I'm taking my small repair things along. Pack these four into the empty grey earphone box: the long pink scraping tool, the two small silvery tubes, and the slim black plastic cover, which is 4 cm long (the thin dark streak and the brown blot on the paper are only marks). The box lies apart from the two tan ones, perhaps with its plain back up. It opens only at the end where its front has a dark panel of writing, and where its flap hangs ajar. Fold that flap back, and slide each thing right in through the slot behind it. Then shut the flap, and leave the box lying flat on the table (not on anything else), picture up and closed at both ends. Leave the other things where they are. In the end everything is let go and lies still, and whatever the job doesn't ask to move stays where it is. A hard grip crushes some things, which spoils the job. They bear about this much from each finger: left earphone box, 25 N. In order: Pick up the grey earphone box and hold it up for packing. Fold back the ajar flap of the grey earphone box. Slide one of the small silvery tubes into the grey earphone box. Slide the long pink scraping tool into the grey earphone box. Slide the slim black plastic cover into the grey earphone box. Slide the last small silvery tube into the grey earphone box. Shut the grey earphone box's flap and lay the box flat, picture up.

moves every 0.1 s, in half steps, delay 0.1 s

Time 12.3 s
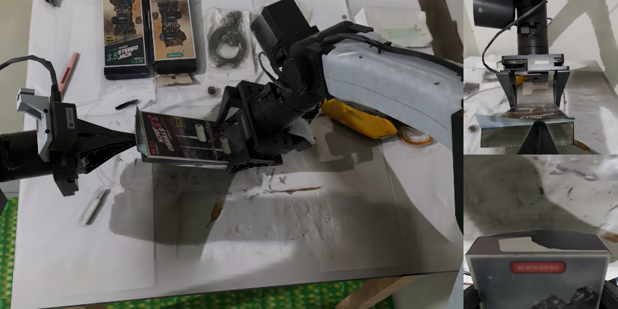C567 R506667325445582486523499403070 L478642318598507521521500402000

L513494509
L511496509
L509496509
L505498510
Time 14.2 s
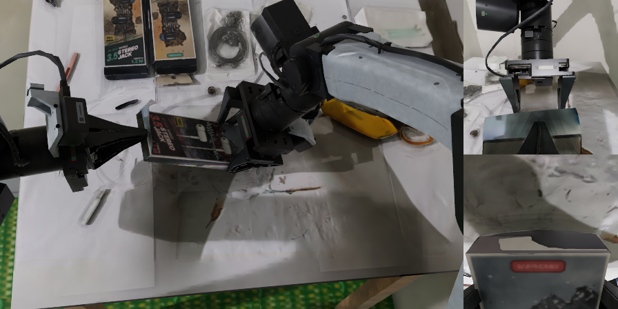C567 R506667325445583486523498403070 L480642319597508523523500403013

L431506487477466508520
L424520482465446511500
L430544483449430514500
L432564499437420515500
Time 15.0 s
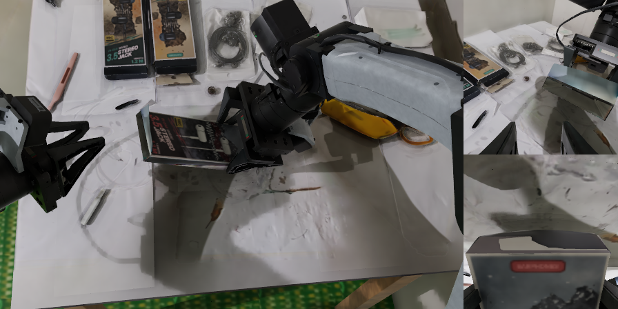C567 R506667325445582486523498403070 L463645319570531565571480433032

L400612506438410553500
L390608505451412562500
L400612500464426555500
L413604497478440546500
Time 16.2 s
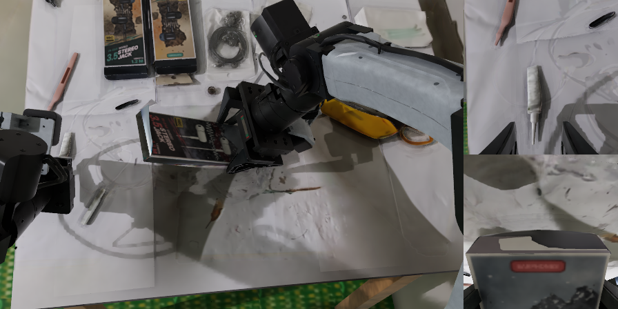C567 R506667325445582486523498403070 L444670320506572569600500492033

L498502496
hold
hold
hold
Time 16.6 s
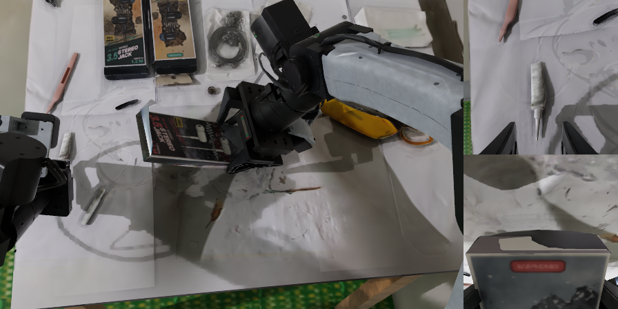C567 R506667325445582486523498403070 L444670320505572569600501492033

hold
L501506508
L499514518500498500500
L500520524500496500500
L500524528500494500500
L499516536502494498500
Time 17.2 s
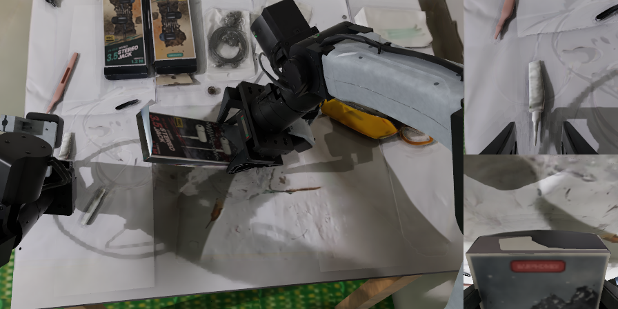C567 R506667325445582486523498403070 L444673321504573568600501492033

L499510542504492498500
L501504538506494496500
L505500532508496495500
L504500524508498495500
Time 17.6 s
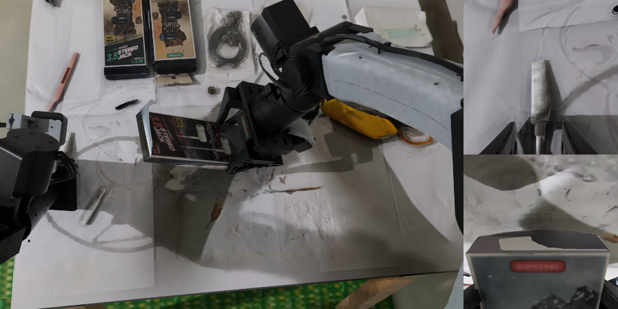C567 R506667325445582486523498403070 L444677323502574567600502495033

L501504518506498498500
L499508512
L497510508
L496512504
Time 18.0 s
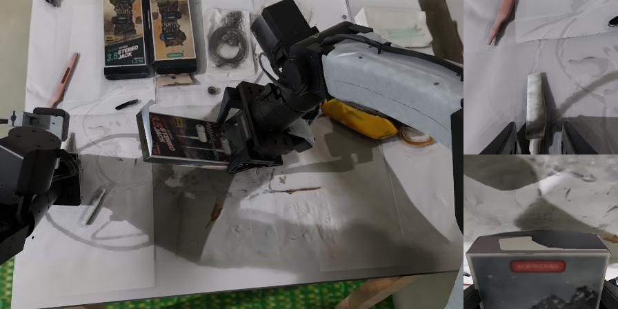C567 R506667325445582486523498403070 L445677326503571570600500495033

L494514502
L494514500
L494514500
L494512500
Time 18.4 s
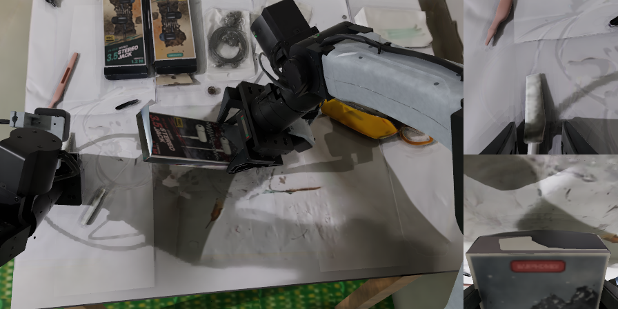C567 R506667325445582486523498403070 L445678326504571570600500495033

L494510500
L494510498
L494510498
L494510498
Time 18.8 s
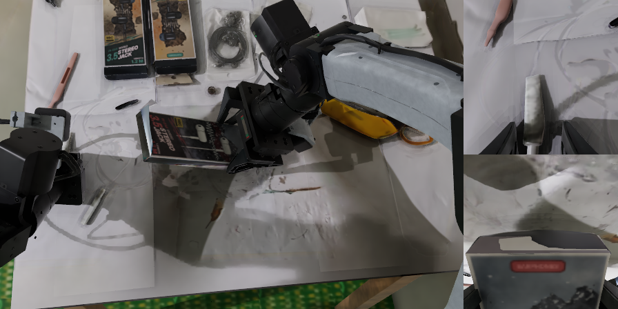C567 R506667325445582486523498403070 L445678326504571571600500495033

L494510498
L494510496
L494510494
L495510492494500500500
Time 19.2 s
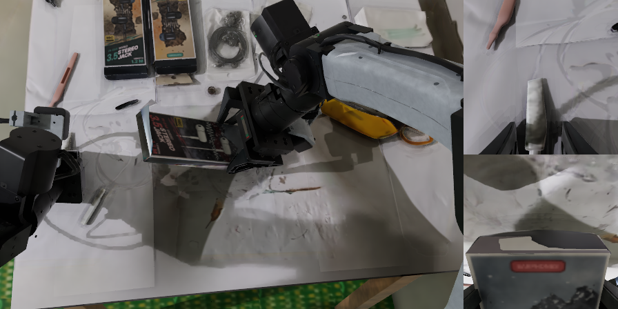C567 R506667325445582486523498403070 L444678327503570571600500496033

L497510492494500500500
L497510492494500502500
L499510492494502500500
L499510492494500500500
L499508492494500502495
L499506492494502500495
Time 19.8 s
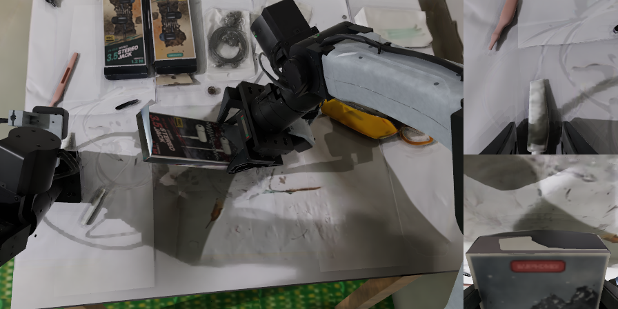C567 R506667325445582486523498403070 L444678327503570572600500496032

L499506492494502500495
L501506492496502500495
L502504494496502500495
L504504494496502500495
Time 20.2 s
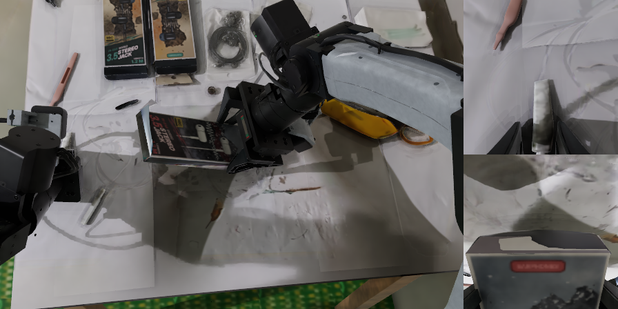C567 R506667325445582486523498403070 L443678327501570571600501497025

L504504494496502500495
L504504494496502500495
L504504494498502500495
L504504494498502498495
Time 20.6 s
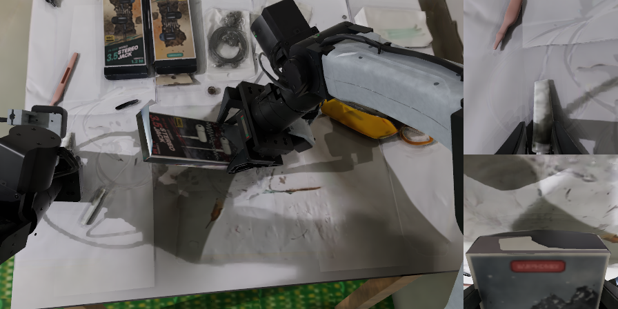C567 R506667325445582486523498403070 L443678327501570571600501497018

L504504494498502498495
L504504494498502498495
L504504494498502498495
L504504496498502498495
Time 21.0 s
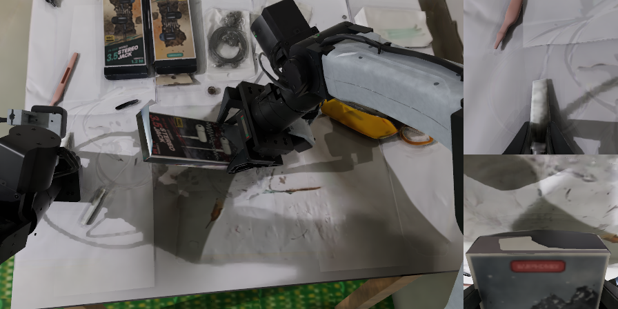C567 R506667325445582486523498403070 L443678327501571571600501498012

L502504496498502498495
L502504496498502500495
L504472494494508502508
L506442494491514507500
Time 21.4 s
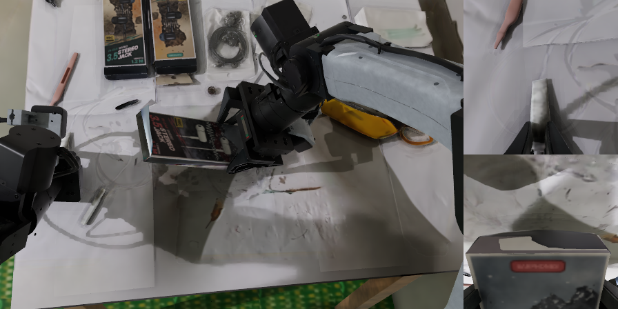C567 R506667325445582486523498403070 L443678326502571570600501497011

L515404487478536524500
L526368496475556536500
L536360495471576542500
L536380477465586545500
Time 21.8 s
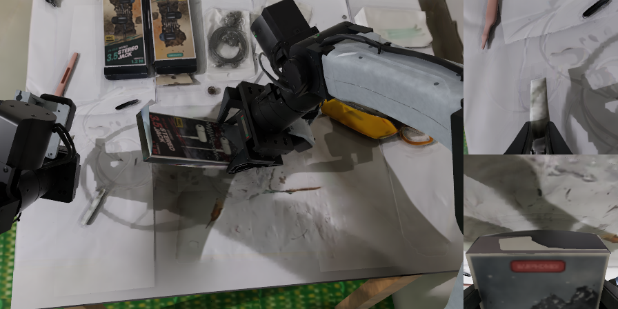C567 R506667325445582486523498403070 L447666323507582557597506478011

L533408457459594545500
L534416451459600541500
L541412455462606533500
L545406460466608525500
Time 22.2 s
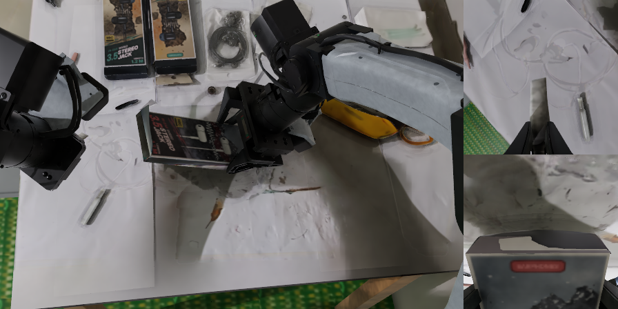C567 R506667325445582486523498403070 L453652318511594532576512437011

L554414470473602516500
L562424477479596510500
L565452489488572505500
L567470505498548500500
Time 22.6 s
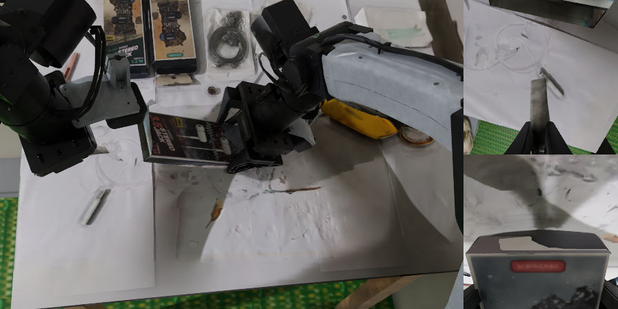C567 R506667325445582486523498403070 L462641312512599505538500408011

L545480516506528498500
L528480526514514495500
L517476535518508495500
L515474539521506492500
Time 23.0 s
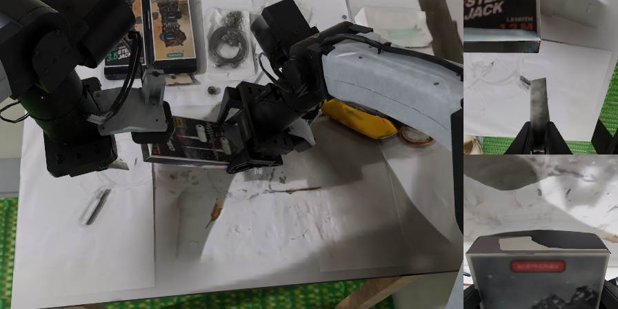C567 R506667325445582486523498403070 L467641309510599495524493403011

L515474541521506492500
L517474541521506492500
L515478537519504492500
L510486529516502497500
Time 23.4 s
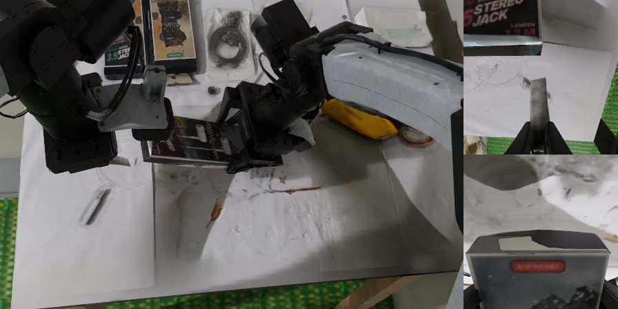C567 R506667325445582486523498403070 L468639310512599498522495403011

L504494520510500499500
L501494512508500499500
L498496506
hold
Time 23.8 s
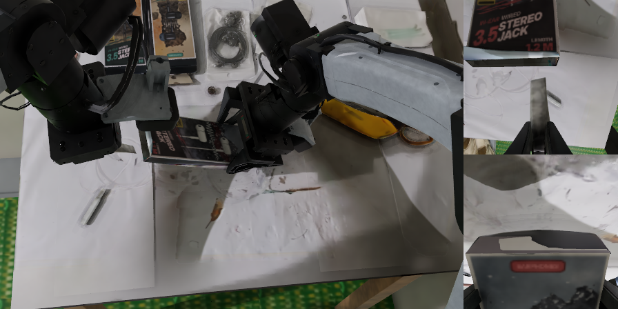C567 R506667325445582486523498403070 L469638313514599503521500402011

hold
L498498496
L498498496
L498498496
L498500496
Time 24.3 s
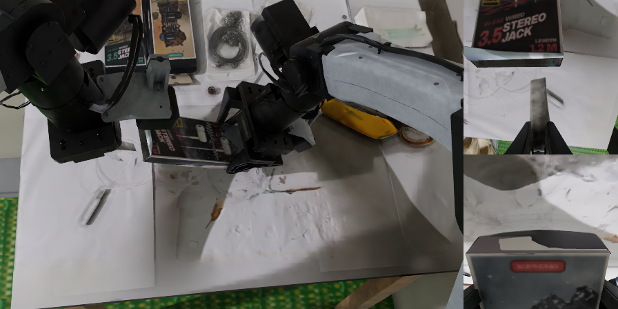C567 R506667325445582486523498403070 L469638314514599504521501402011

hold
L498504498
L498504498
L498504498
L504506500498500502500
L508508501496502504500
L512510501496502506500
L514510505497502508500
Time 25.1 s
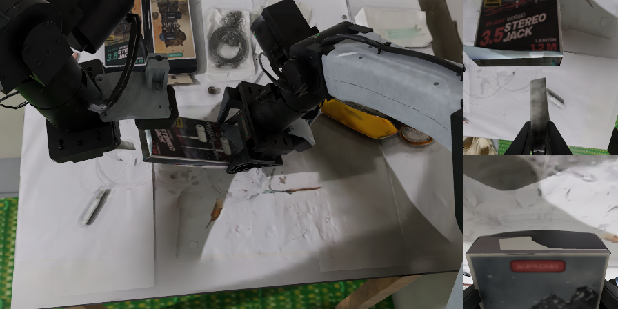C567 R506667325445582486523498403070 L469638314514599505521502402011

L516510505498502506500
L515506507
L508504505
L506504506
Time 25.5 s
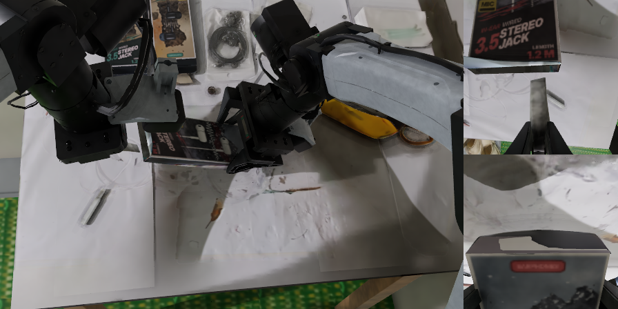C567 R506667325445582486523498403070 L471639314512599504519502402011

L506504506
L508504505
L508504505
L506502504
L504500502
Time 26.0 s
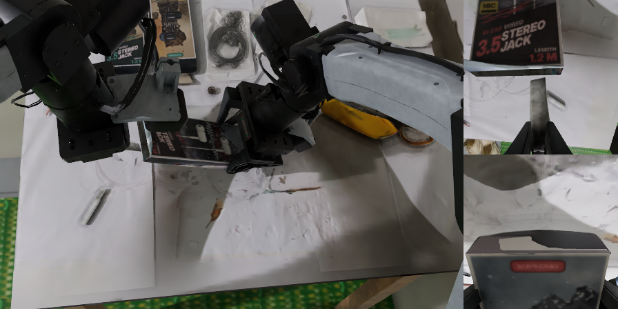C567 R506667325445582486523498403070 L471639314511599504520502402011

hold
hold
L502504500
L504506502
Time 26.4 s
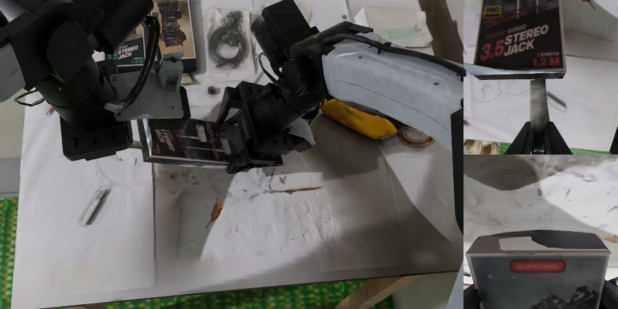C567 R506667325445582486523498403070 L472639315511599504520502402011

L508508501
L508508501
L510508501
L510508503
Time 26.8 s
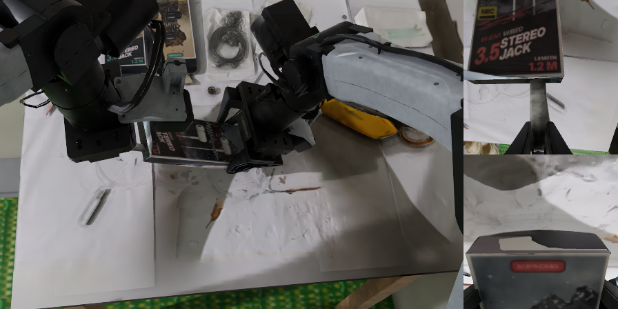C567 R506667325445582486523498403070 L473640314510599503520501402011

L515510507
L519512509
L521516508
L525514510
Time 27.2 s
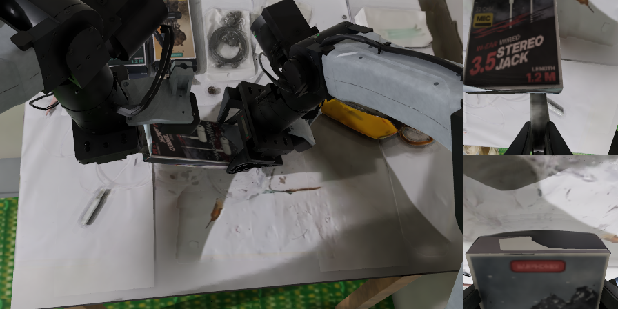C567 R506667325445582486523498403070 L474642314510599503520501402011

L519510511
L515508511
L509504509
L507500508
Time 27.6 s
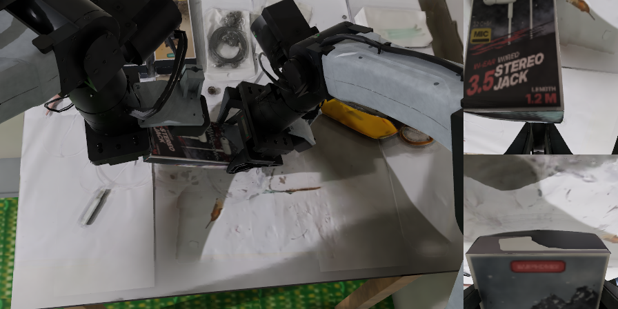C567 R506667325445583486523498403070 L477644315510599502520500402011

L504500506
L504500504
L504500504
L504500504
L502500504
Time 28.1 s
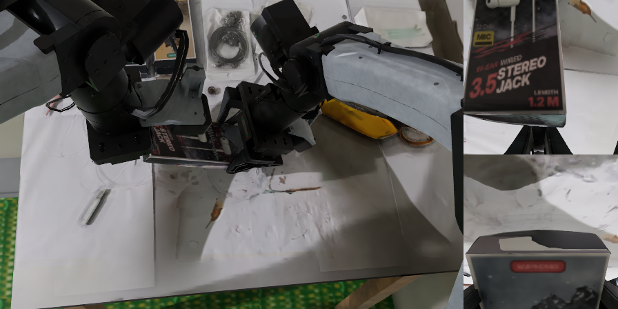C567 R506667325445583486523498403070 L477644315510599503520501402011

hold
hold
hold
hold
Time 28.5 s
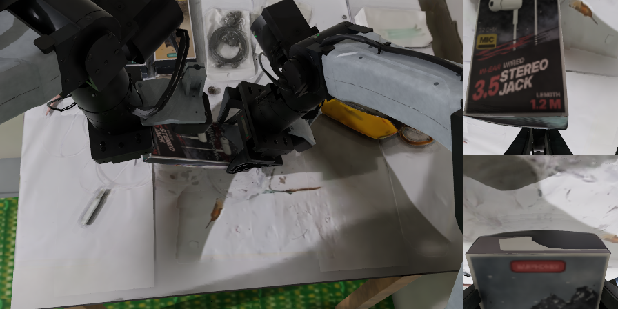C567 R506667325445583486523498403070 L478644316511599504520502402011

L500500500500500500514
L500500500500500500511
L500500500500500500506
hold
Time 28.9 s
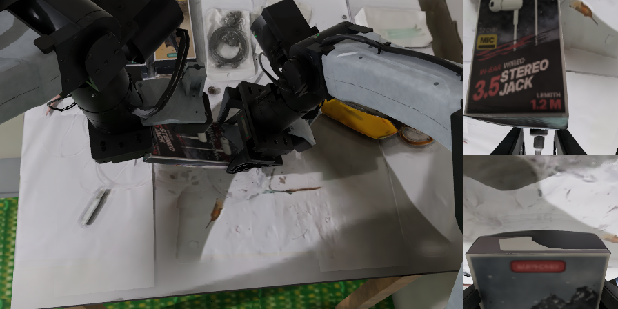C567 R506667325445583486523498403070 L478644316511599504520502402023

hold
hold
hold
hold
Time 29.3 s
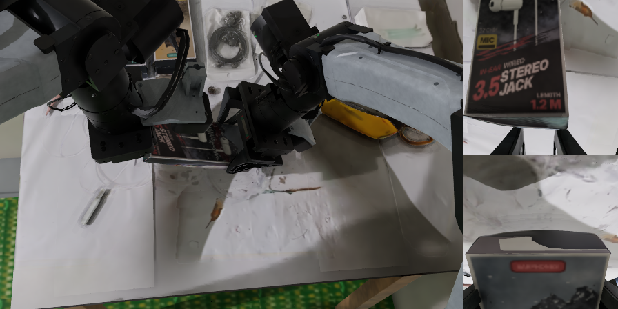C567 R506667325445583486523498403070 L478644316511599504520502402023

hold
hold
L476498496500496500507
L451494494502494498507
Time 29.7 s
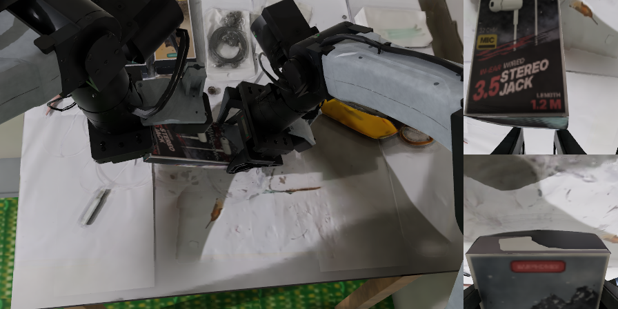C567 R506667325445583486523498403070 L478644316511599504520502402024

L422506508509470491505
L400510526517446483500
L408522549528430474500
L425530570534424469500
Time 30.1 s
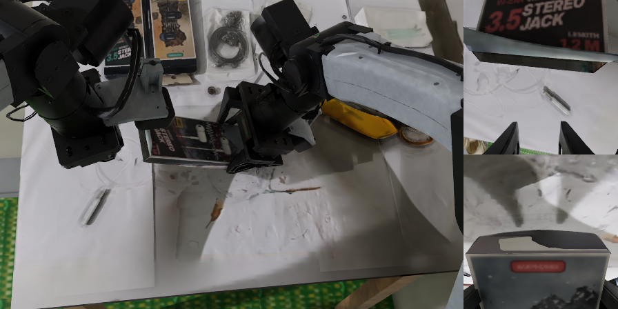C567 R506667325445583486523498403070 L462647317513599511541504409029

L440538583539422465500
L443538595545422460500
L440534603551422456500
L439526611557422455500
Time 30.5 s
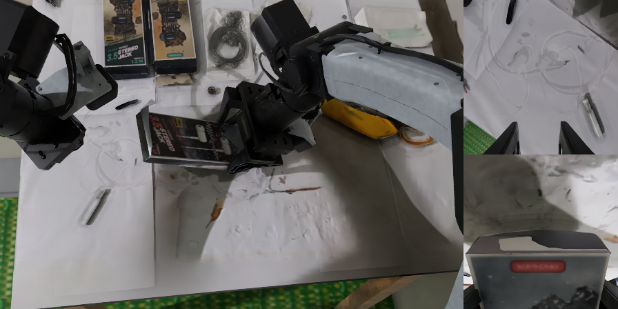C567 R506667325445583486523498403070 L450658326517594531575508434029

L437528619558426453500
L436532623560430453500
L452534604551448462500
L474538580542466473500
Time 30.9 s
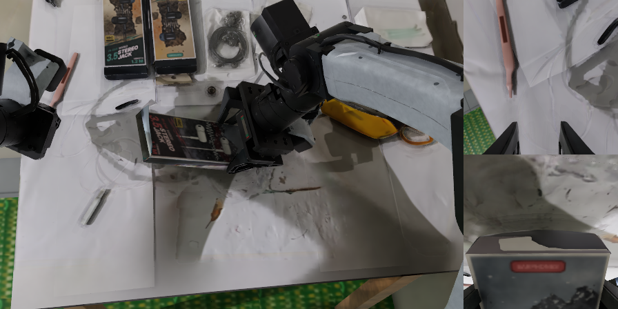C567 R506667325445582486523498403070 L439668337515584552593505464029

L496508556535484481500
L503484542529492486500
L502472530521496490500
L501478518515498493500
